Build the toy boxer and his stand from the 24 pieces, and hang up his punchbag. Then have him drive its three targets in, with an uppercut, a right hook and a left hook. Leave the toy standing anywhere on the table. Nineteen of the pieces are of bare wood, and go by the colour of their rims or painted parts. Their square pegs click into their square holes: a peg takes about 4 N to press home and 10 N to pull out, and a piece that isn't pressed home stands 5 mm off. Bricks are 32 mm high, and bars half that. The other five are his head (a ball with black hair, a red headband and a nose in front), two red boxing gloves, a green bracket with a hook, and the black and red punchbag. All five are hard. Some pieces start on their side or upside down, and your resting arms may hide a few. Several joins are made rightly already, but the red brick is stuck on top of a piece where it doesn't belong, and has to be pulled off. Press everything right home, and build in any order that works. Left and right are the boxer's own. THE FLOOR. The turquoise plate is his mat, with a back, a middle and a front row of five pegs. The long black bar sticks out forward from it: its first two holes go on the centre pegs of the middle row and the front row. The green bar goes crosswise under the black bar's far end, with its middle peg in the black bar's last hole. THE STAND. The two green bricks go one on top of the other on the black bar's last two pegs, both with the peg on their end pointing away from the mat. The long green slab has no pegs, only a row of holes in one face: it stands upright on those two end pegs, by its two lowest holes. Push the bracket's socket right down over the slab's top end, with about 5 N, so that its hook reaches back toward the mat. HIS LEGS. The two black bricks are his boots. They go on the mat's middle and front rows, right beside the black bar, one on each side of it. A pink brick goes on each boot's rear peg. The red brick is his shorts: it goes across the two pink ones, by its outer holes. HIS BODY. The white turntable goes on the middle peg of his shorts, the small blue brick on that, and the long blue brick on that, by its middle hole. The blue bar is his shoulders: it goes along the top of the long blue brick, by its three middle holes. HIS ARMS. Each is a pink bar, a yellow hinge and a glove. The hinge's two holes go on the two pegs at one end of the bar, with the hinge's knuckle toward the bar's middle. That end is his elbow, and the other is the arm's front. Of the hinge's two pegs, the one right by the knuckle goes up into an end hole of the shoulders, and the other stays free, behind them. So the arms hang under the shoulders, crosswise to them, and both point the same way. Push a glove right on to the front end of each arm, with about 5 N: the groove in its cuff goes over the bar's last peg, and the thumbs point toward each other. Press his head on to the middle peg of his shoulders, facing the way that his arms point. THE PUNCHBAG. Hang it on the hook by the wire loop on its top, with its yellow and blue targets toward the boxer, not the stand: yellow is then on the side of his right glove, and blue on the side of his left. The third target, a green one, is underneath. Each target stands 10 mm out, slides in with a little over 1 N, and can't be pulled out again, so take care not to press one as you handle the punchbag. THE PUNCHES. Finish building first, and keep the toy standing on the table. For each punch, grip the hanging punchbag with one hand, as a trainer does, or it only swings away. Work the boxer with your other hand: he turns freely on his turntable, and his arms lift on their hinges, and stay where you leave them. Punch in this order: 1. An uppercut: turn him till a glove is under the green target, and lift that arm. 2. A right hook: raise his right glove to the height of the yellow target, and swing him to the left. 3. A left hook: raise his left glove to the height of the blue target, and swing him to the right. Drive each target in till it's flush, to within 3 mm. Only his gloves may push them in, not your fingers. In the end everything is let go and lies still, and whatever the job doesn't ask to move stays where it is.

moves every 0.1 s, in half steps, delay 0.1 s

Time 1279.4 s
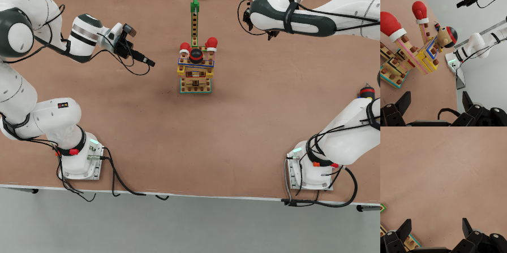C570 R575714431521598507576488436089e629619330 L461733407588529463505416446089e374624357

R647550571474478518500
R649548564476478518500
R653550564478480518500
R657550558480480516500
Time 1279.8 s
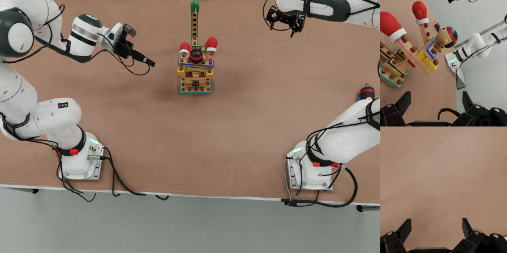C570 R597721438511599496582489445089e633620332 L461733407588529463505416446089e374624357

R661550554480480516500
R664548546482480516500
R666544540482482516500
R670540530482482514500
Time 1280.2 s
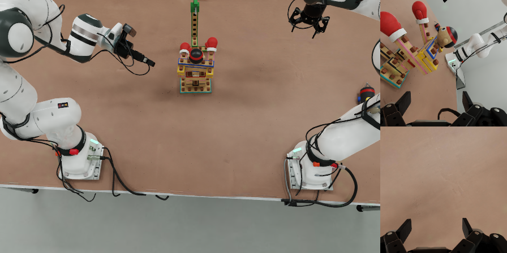C570 R623729442502599487588492453089e633621338 L461733407588529463505416446089e374624357

R670540520480482514500
R672540510480482514500
R672540502480482514500
R672542492480482514500
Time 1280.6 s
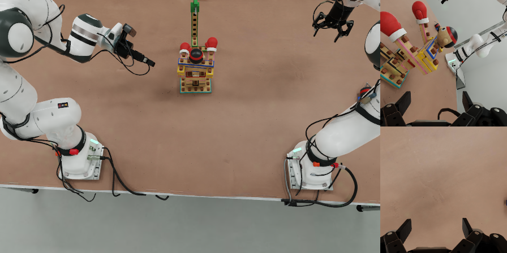C570 R650735441494598479592497460089e634623346 L461733407588529463505416446089e374624357

R672544484480482516500
R668546472480482516500
R668550464482482518500
R664552454482482518500
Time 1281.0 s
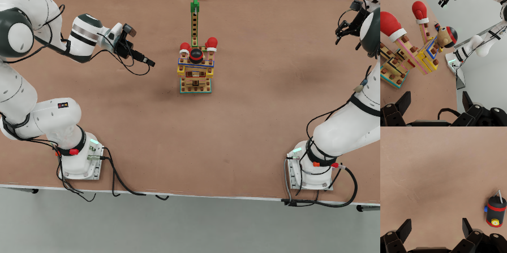C570 R677742434488595471594501466089e636627356 L461733407588529463505416446089e374624357

R661554446482484518500
R647558429484484518500
R635564415484484520500
R615576405486486518500
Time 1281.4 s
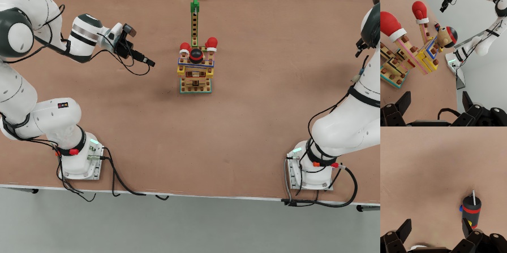C570 R704750420482591462596508473089e644635367 L461733407588529463505416446089e374624357

R603584401486486518500
R581584427490488514500
R564584453492490510500
R536570482496492506500
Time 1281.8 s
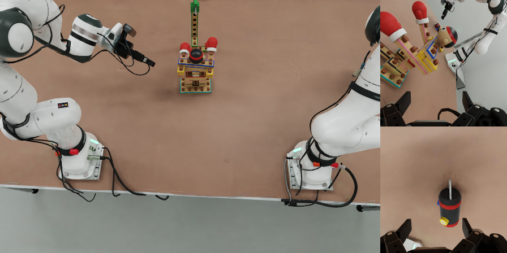C570 R718761404476587456596514476089e652640372 L461733407588529463505416446089e374624357

R516556500498492504500
R504540512500492504500
R502528514500494504500
R502520514502496504500
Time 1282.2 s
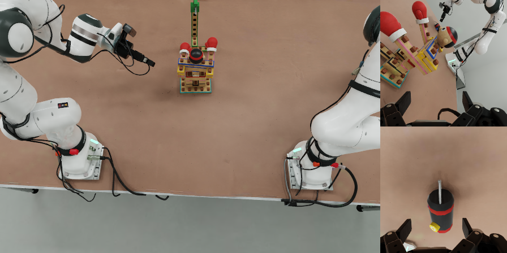C570 R720768400477586454596514477089e654644375 L461733407588529463505416446089e374624357

R506516512e514514508
R506516512
R506514512
R506512510
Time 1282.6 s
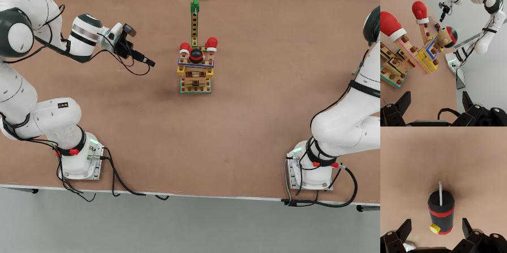C570 R720768400476586454596514477089e654644375 L461733407588529463505416446089e374624357

R506512510
R506510510
R506508510
R508506508
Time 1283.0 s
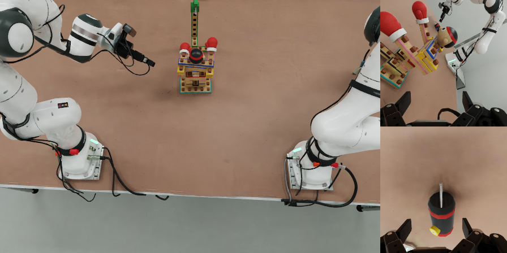C570 R720769401476586455596516478089e655644375 L461733407588529463505416446089e374624357

R506504506
R504502504
hold
hold
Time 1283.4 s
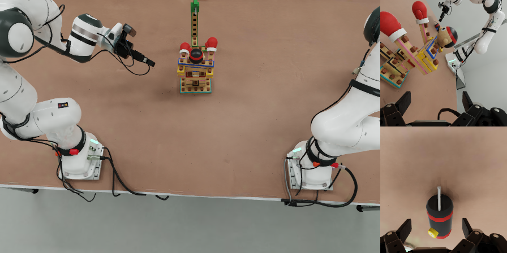C570 R721770402476586455597516479089e655646376 L461733407588529463505416446089e374624357

R496496498
R496494498
R496496498
R498496498
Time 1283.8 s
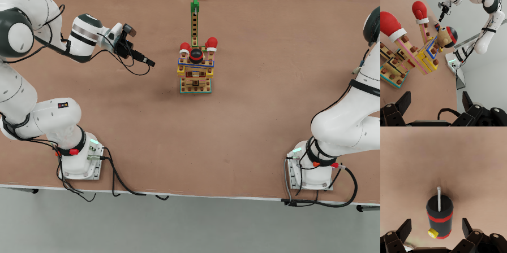C570 R721770402476586454596516479089e655646377 L461733407588529463505416446089e374624357

R498496498
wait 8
R500506496
R502514494
R500530486502502498500
R496546478
R494560470
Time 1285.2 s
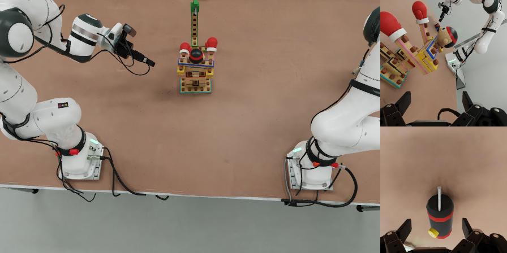C570 R721771401475586454596516478089e655646377 L461733407588529463505416446089e374624357

R490566466
R490564470
R490560476
R494548484500498498492
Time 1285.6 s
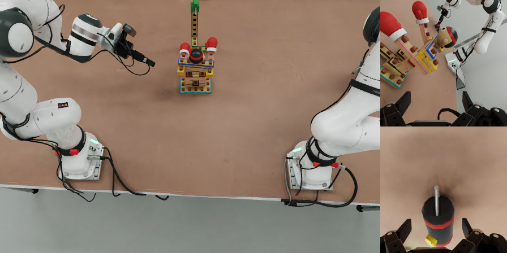C570 R719777397475586455596516477089e655646377 L461733407588529463505416446089e374624357

R496540488500498498492
R500530494500498498492
R502524496
R502520498
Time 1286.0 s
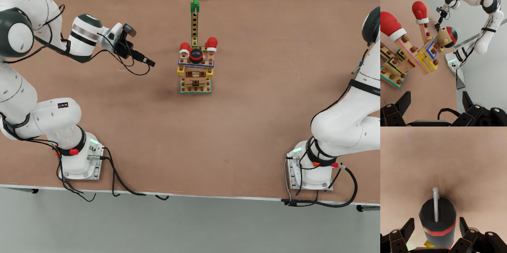C570 R718781395475586455596516477081e655647378 L461733407588529463505416446089e374624357

R502520500
R502520500
R502520498
R502518498
R502514496
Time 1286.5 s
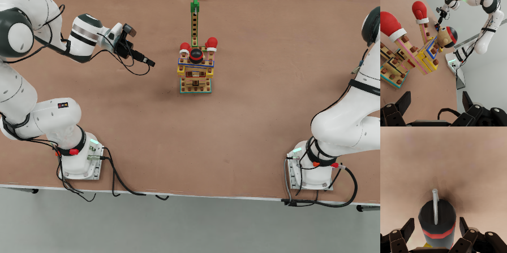C570 R718782396476586455596515477081e655648378 L461733407588529463505416446089e374624357

R502508498500498500460
R502502500500500500460
R502498502500500502460
R500496502500500502460
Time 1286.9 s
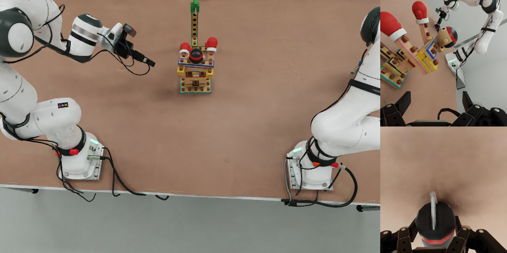C570 R719784395476586454596515478063e656648379 L461733407588529463505416446089e374624357

R502496502500500502460
R500496502500500500460
R500496502500500500460
R500496502
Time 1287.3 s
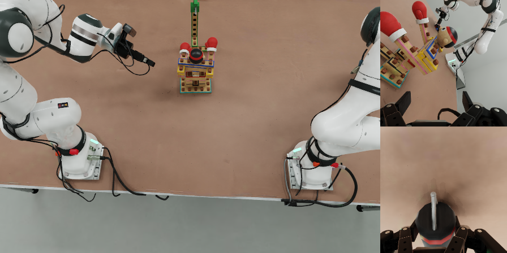C570 R719784395476586454596515478061e656648379 L461733407588529463505416446089e374624357

R500496502
R500496502
R500496502
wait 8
R500492498 L504494506
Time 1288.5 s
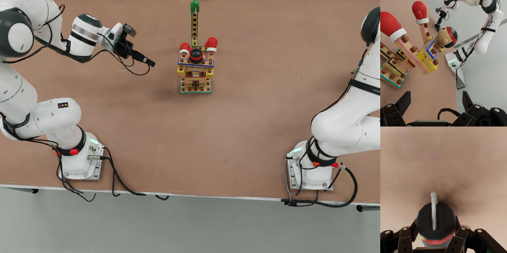C570 R719783395476586455596515478061e656648379 L461733407588529463505416446089e374624357

R500486498 L506488514504500502500
R500460500 L514472530512500502500
R500438500 L522456544518500504500
R488400528504496504490 L533440562532502506500
R475372556506490508490 L543430572540502510500
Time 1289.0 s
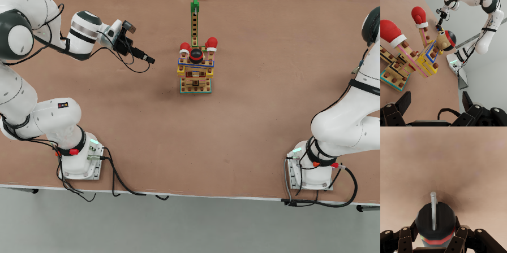C570 R718781396475586455596516478061e656648378 L461731409588531464506418443089e375623355

R449368591508486514490 L549428578550504513500
R433374613510482516490 L549428578556504515500
R417398625510478518490 L547430576560506515500
R407420631512476520490 L541434574562510515500
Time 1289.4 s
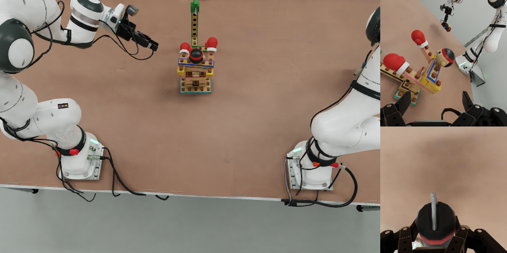C570 R711760409470586458595525484061e653641373 L467719421586544473509435424089e379621346

R391438627514476524490 L537438574564512517500
R383446621514478526490 L535440574564514519500
R369448601516478526490 L535438578562516521500
R359448587516478526490 L537436580560516521500
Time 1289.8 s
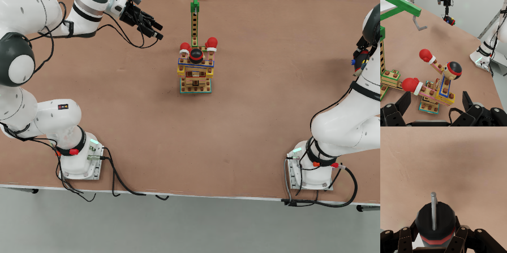C570 R694749428465584460593537497061e650640373 L473709430581557485510462408089e382620338

R349448572518476526490 L537438580552516519500
R339444562520476528490 L535440576544514518500
R332440550522476530490 L531450568534512514500
R328438540524478530490 L529458562526510510500
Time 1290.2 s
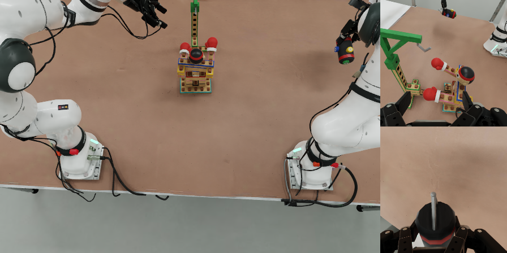C570 R672741440458583462586549512061e646639372 L477699439574567496506488401089e383620336

R326440526524478530490 L525470554518508508500
R324442514526478532490 L525478550512506504500
R322442502528476532490 L522486544506504502500
R322444494530476532490 L522492542
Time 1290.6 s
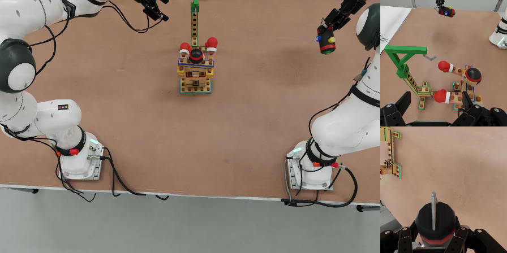C570 R646730447450580466575559528061e641634367 L478694443571570501503499400089e383620336

R324444486532476532490 L520496538
R326444480534478534490 L518498534
R328442470536478534490 L518500532
R332440464538478534490 L516500530
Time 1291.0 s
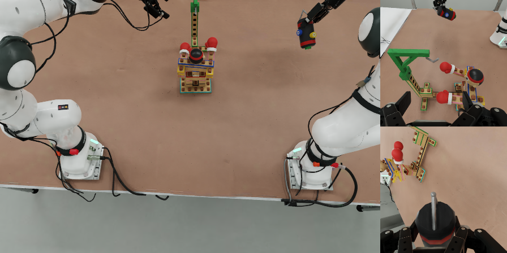C570 R619720447442575470559565547061e637628358 L479693445571570501502500400089e383621338

R334438454540478534490 L516500528
R337434446542478534490 L514500528
R339436436544478536490 L514502524
R341438430546478536490 L510506516
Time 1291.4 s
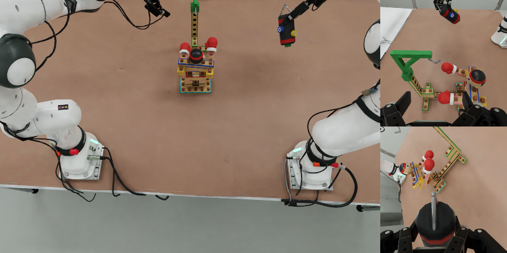C570 R594709442433569474539563567061e634623347 L480692447571571502502500400089e383621340

R339450446544482534490 L506508510
R336462466544484532490 L502506502
R328482486540486528490
R324498500538486526490 L500498494
